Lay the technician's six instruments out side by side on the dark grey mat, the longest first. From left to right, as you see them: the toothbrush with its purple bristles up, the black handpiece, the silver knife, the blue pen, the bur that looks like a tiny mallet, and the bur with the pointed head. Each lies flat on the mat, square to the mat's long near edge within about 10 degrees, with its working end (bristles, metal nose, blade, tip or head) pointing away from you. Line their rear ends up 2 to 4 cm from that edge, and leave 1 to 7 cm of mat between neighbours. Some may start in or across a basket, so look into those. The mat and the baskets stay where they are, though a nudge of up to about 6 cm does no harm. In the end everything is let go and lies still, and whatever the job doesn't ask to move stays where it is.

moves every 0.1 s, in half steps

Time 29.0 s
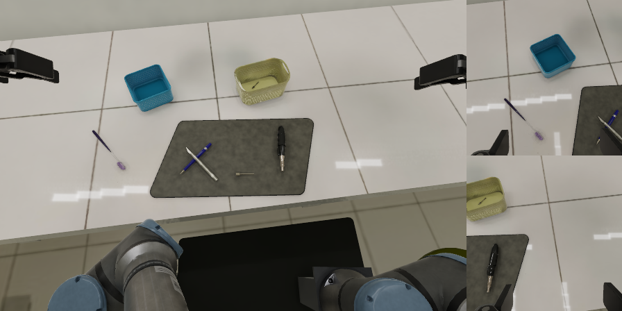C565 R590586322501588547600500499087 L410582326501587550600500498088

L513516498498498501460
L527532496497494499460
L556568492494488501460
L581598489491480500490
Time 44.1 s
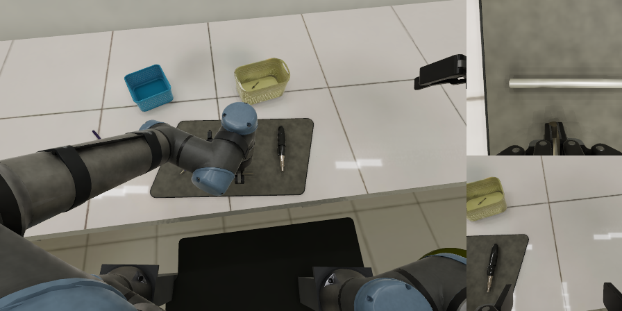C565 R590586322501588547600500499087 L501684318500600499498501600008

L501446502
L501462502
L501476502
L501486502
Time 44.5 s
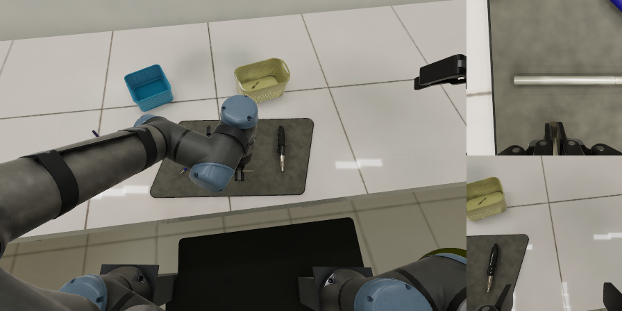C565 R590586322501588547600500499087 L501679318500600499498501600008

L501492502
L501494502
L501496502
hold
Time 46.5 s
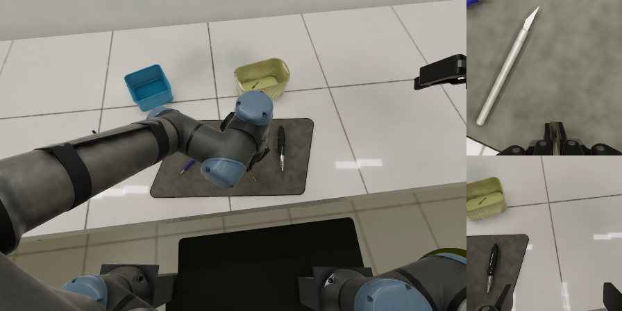C565 R590586322501588547600500499087 L509676320500600501591500542008

L530532501498606501492
L530550501500580500492
L522556500500550500492
L516558501500530500492
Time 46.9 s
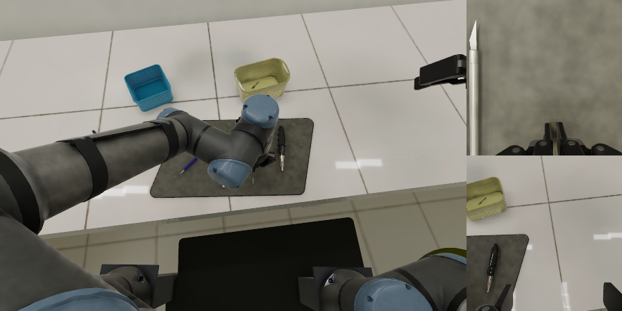C565 R590586322501588547600500499087 L512681320500600500600500506008

L508548498500516500492
L504536498498508501492
L501524497
L501516497
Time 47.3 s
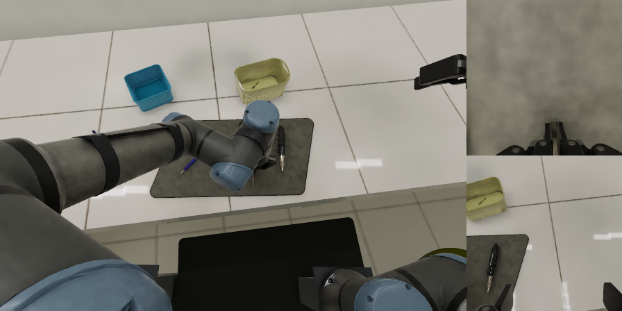C565 R590586322501588547600500499087 L513685320500600500600500501008

L500510496
L501506497
L501504497
hold
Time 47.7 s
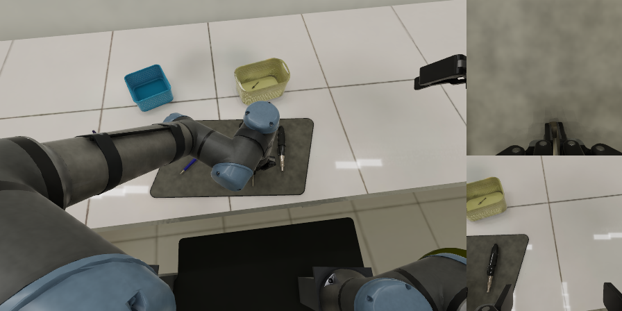C565 R590586322501588547600500499087 L513686320500600500600500501008

hold
hold
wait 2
L500498500502500499522
L500498500502500499522
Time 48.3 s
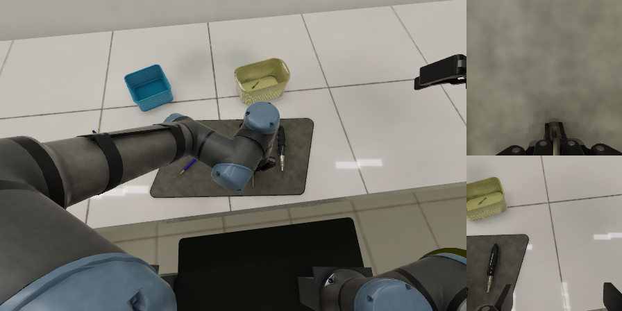C565 R590586322501588547600500499087 L513686320500600500600500501008

L500496500502500499522
L500494500500500500522
L500476500500500500518
L498460501
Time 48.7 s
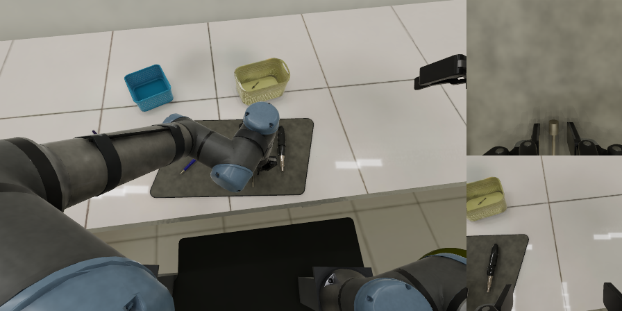C565 R590586322501588547600500499087 L513686320500600500600500501030

L477428503500504500500
L456400506500510500500
L407402510500530500500
L364412514500548500500
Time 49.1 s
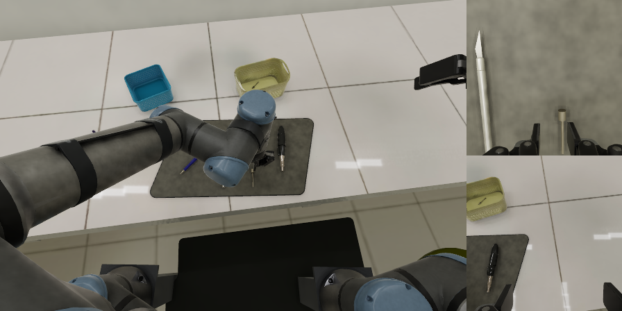C565 R590586322501588547600500499087 L508675320500600500600500495030

L329438515500568500500
L305462516500582500500
L293482515500590500500
L287494516500592500500
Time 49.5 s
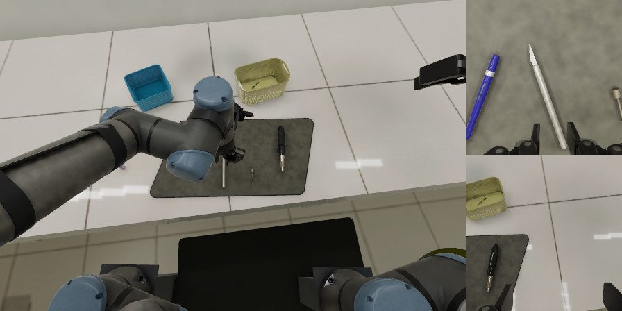C565 R590586322501588547600500499087 L486669323500600500593500464030

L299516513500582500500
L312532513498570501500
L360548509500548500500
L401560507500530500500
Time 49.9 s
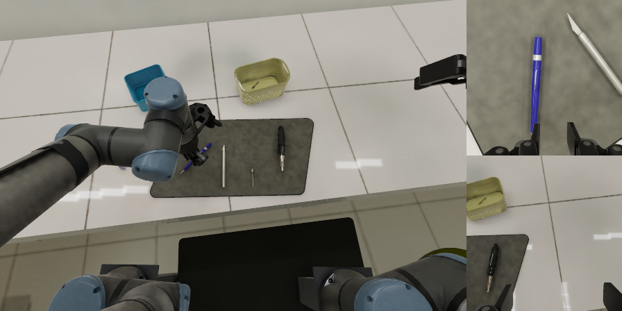C565 R590586322501588547600500499087 L464672324500600500579500438030

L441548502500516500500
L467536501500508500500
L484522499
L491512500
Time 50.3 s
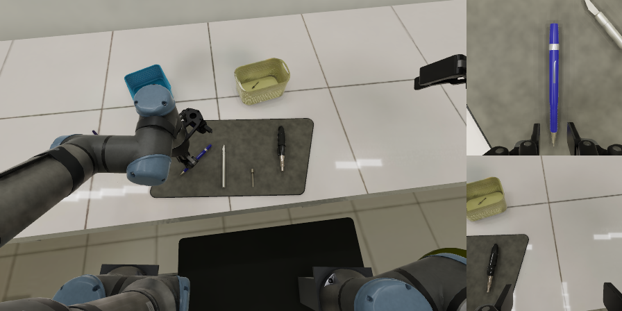C565 R590586322501588547600500499087 L458677325500600501575500434030

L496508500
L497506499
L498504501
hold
